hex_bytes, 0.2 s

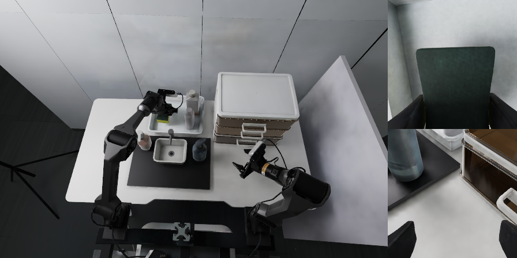R 205 950 334, -61 56 56, 68 0 74, 81. L -171 976 599, 6 96 27, 99 -1 -16, 57. Camera 1047, -1 89 46, 100 1 0

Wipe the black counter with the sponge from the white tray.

8008008008008008002EB7D87F988A8017F88008B2
